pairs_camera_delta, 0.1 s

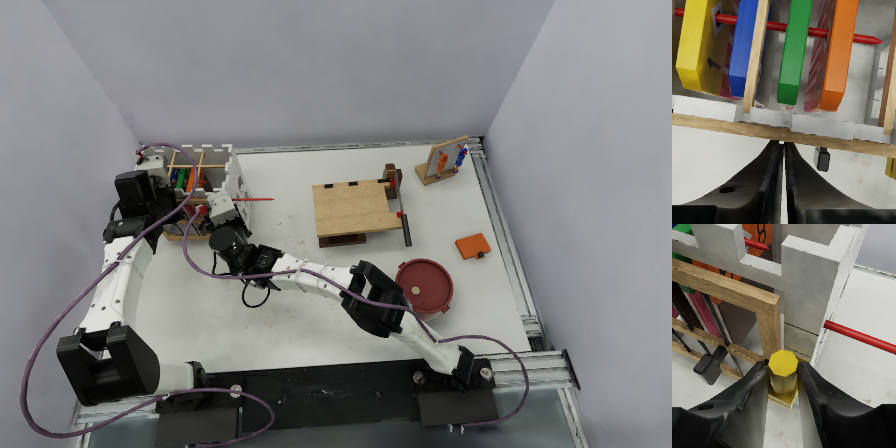R -281 -20 938, -42 -69 58, 90 -38 20, 19. L -402 -43 919, -13 -37 92, 99 -15 7, 0. Camera 995, -1 -49 -87

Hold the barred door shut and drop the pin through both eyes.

R: position x=+2 y=+4 z=+1 rotation rx=-0.5 ry=-0.1 rz=+0.0 grip=+13 | L: position x=+2 y=+31 z=-21 rotation rx=-2.7 ry=+0.4 rz=+0.3
